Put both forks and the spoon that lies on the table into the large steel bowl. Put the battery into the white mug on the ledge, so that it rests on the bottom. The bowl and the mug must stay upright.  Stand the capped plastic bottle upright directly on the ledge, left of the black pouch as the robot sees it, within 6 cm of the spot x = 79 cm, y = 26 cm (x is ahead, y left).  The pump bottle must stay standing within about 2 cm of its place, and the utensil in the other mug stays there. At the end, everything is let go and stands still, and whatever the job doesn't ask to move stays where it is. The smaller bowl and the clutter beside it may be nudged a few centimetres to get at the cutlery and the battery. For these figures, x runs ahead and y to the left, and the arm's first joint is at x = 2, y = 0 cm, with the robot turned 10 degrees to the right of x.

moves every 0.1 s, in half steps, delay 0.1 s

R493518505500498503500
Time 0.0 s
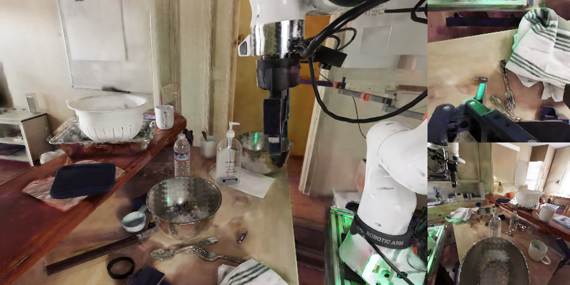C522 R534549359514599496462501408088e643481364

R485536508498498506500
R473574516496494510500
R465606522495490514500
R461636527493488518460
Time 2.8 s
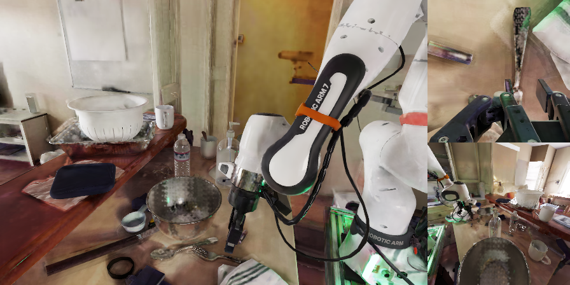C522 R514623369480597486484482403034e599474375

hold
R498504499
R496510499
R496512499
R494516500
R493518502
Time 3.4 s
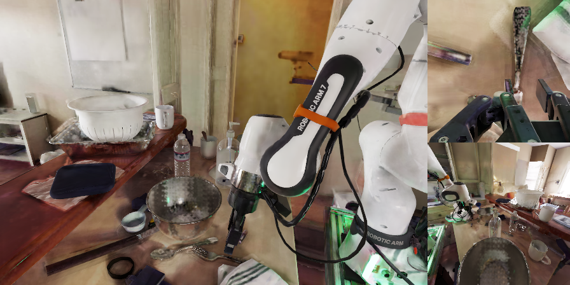C522 R514624369480597486483482403034e598474375

R493516502
R492518501500498500500
R493518499
R493516499
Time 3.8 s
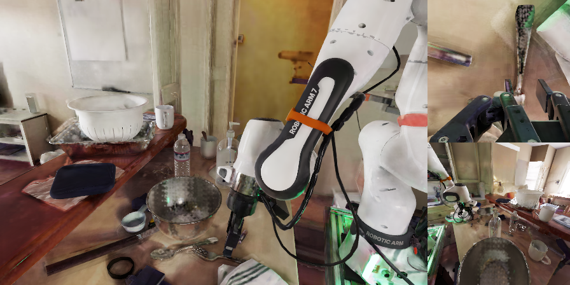C522 R513626369480597486484482403034e594475375

R493518499
R493518499
R493516499
R494514498
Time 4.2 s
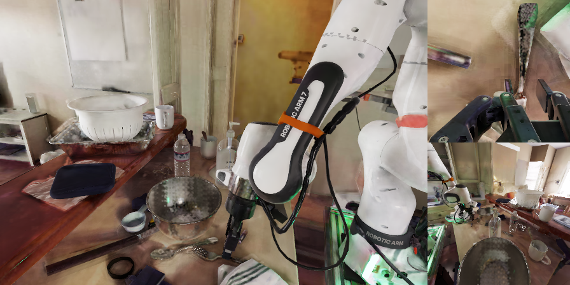C522 R513628369480597485484482403034e591476375

R494514498
R495512496
R495512496
R495512496
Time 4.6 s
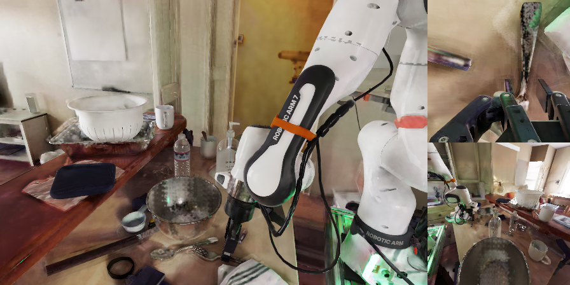C522 R512630369480597485484482403034e588477374

R495512496
R497512495
R497512495
R498514496
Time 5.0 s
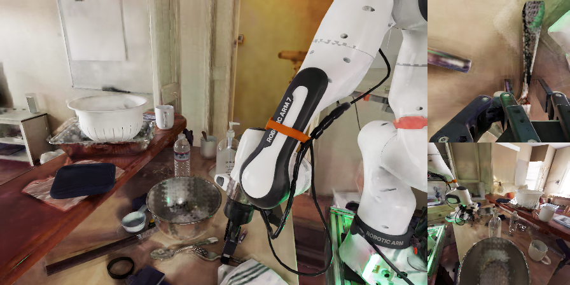C522 R512631369480597485484482403034e586478374

R500518497
R503520497
R503524497
R504528498
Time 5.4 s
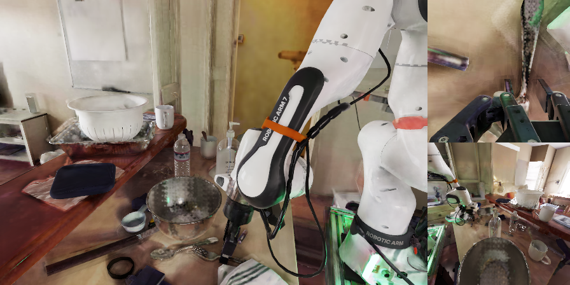C522 R511631369478597486484482403034e585478374

R506532500
R507534498
R500500500500500500500
hold
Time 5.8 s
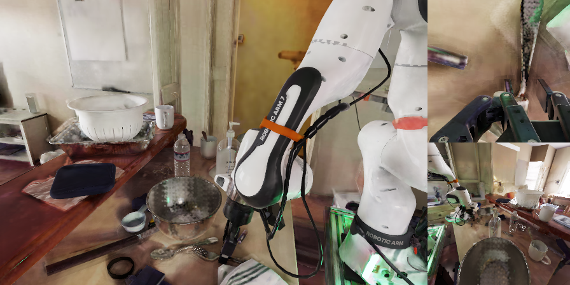C522 R511631369477596486484482403034e585478373

hold
hold
R500500500500500500466
R500500500500500500466
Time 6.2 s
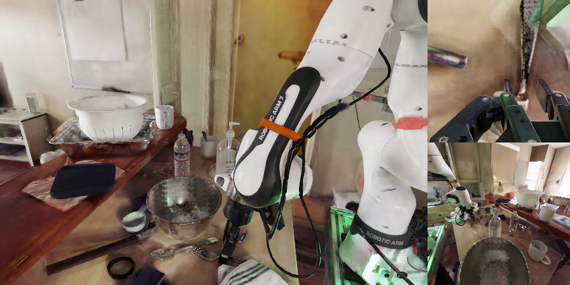C522 R511631369477596486484482403031e585478373

R500500500500500500470
R500500500500500500479
R500500500500500500489
R500500500500500500493
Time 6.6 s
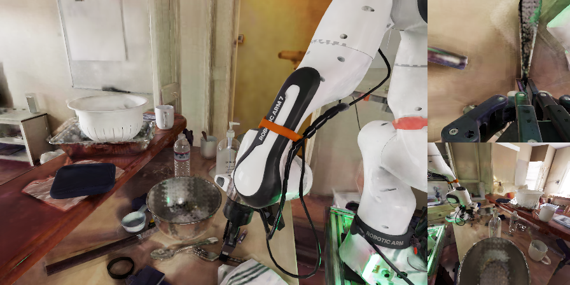C522 R511632369477596486484482403008e585478373

R500500500500500500493
R500500500500500500493
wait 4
R506488505
R514474512
R530442508
R550410501
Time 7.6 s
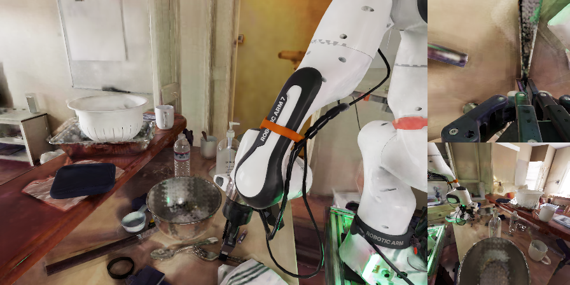C522 R510631370478597487485483403008e589477374

R563380489
R572360481
R566370486
R558388495
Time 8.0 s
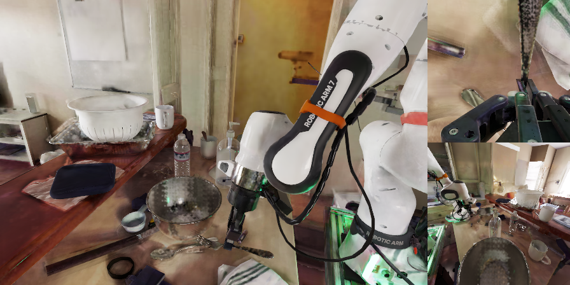C522 R514615366478596485486481403008e607474374

R547428504
R537462509
R529486509
R523498507
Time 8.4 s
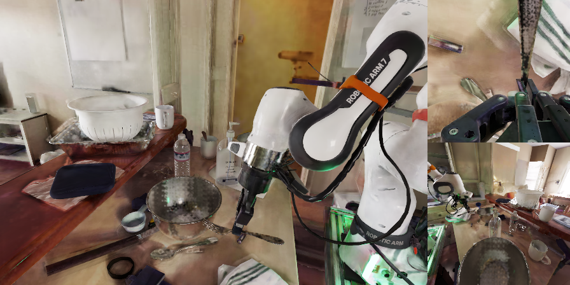C522 R518606366476596485486481403008e624474372

R519500506
R516498506
R513496506
R509496502
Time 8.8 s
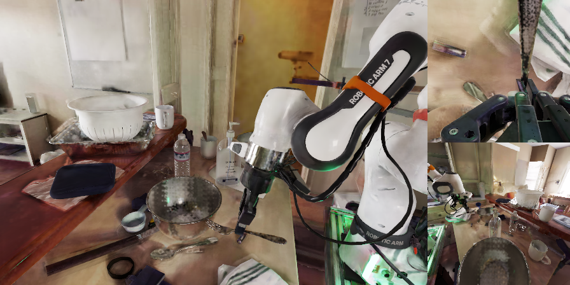C522 R519607367477596485485482403008e626475371

R506496500
R503498500
hold
hold
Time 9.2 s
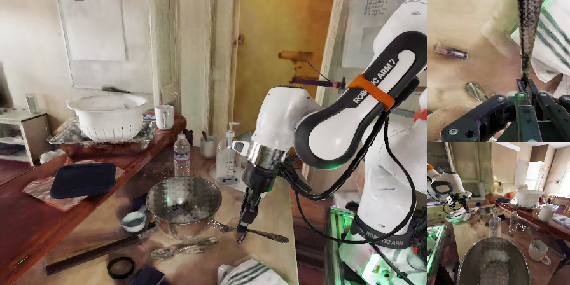C522 R520606367477596486484482403008e628475371

hold
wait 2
R503482505
R509464511500500497493
R525434538498502496493
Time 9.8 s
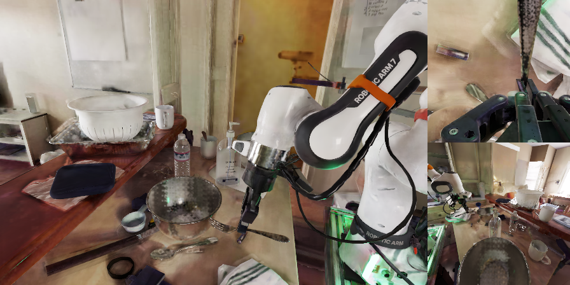C522 R521606367479597486484482403008e631476370

R537410564498506496493
R552400599498508496493
R565398620498508496493
R573412635498508496493
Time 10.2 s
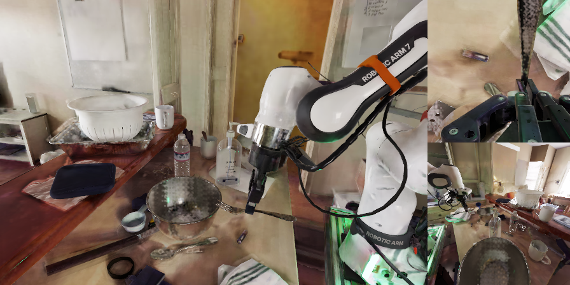C522 R528595380483598487479483404008e643481365

R575424642498504496493
R572436645498504493493
R569442646497504492493
R564448649496504489493
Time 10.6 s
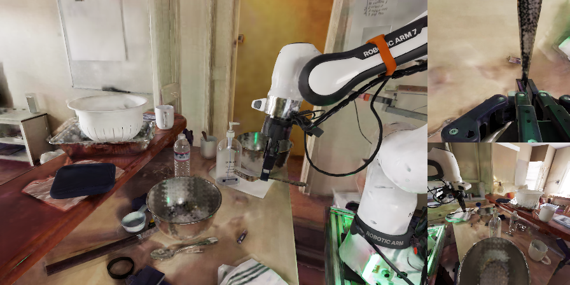C522 R541585402487598489473485405008e652486357

R561450652496504489493e439468497
R555454656496504486493e420456518
R551458661496506483493
R541466669496506480493
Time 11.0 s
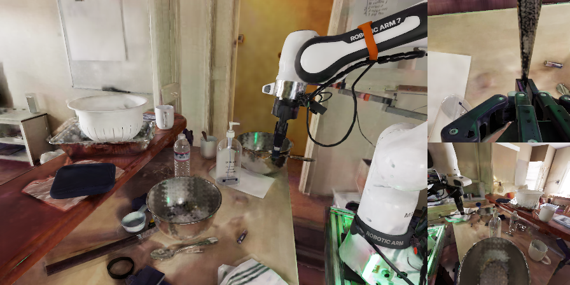C522 R553578425492599491466488407008e646484355

R533474675494506479493
R519488682494506479493
R511500688494506479493
R500518691494506479493
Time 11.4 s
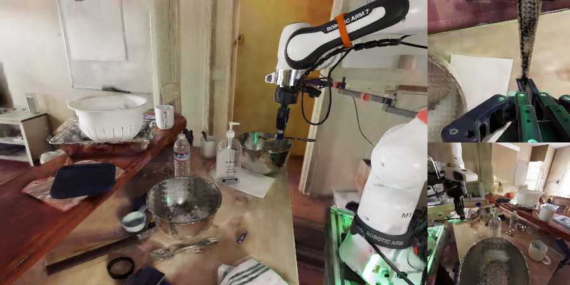C522 R560574449500600492459492409008e633478364

R493532693494504479493
R484548695495504482493
R477560697496504483493
R471582692498502485493
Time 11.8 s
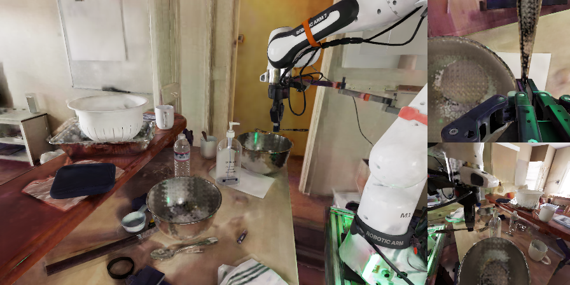C522 R563577473508599490453495412008e616474381

R467600686500502484493
R466622648501502487493
R465636613499502489493
R468628570
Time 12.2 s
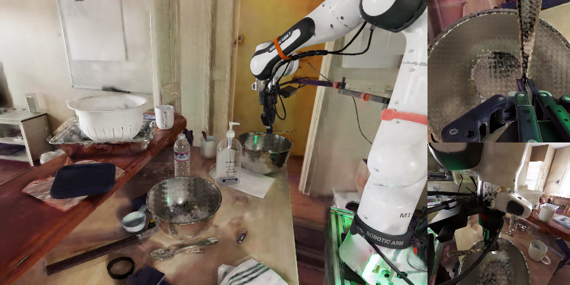C522 R562591494517598491450500414008e600478399

R468612543
R471586528
R472564520500498506493
R474540517501498508493
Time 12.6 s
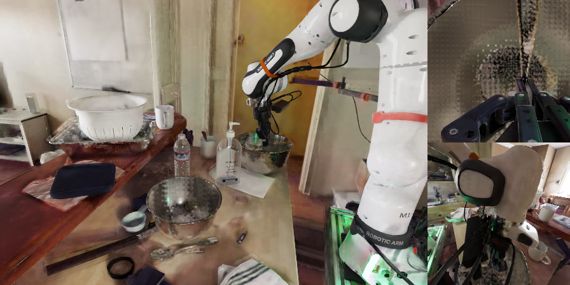C522 R562605497520597489450501414008e592482408

R474526515501498508493
R475516513501498508493
R475514513501498508493
R475514513501498508493
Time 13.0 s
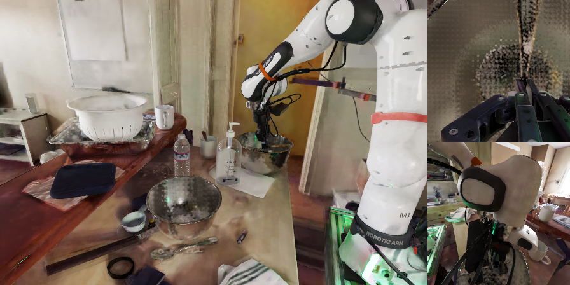C522 R561606498520597490449501414008e591483409

R477514512501496508493
R481514510500496506493
R488512508
R492508506
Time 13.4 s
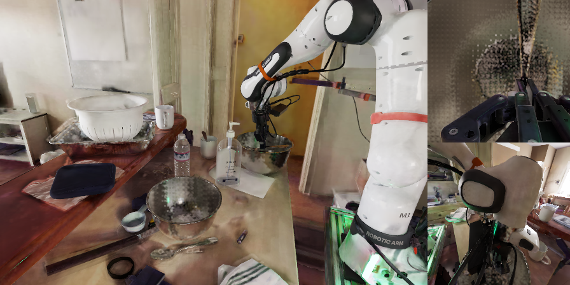C522 R559608499516598490450500413008e590483410

R495504503
hold
hold
R500496497
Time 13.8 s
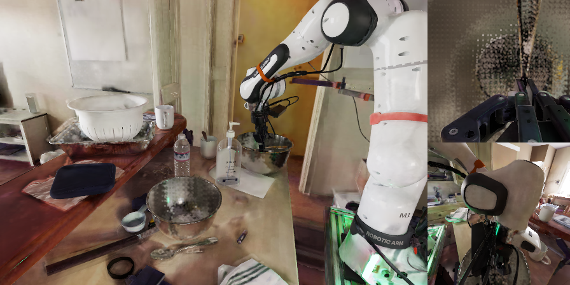C522 R558609500516598490450500413008e589484411

R500498497
R501498496
R501498496
R503498497
R503498497
R503498497
R503498497
R503498497
R503498497
R501498496
R501498496
R501498496
R500514497
R500530497
R498544499
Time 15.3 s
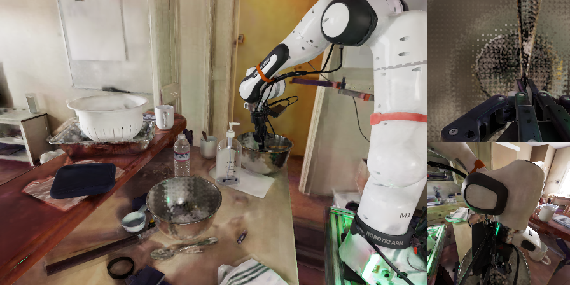C522 R558609499517598490451500413008e589484411

R497556503
R495552506
R495546506
R493532508500500500523
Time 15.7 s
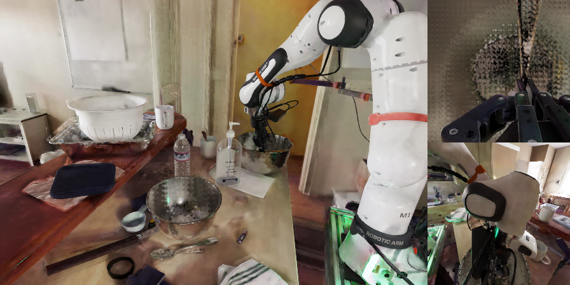C522 R559614499517598490450499413008e588485412

R493520508502500501523
R493514508502500501521
R492512509502500501512
R493512508
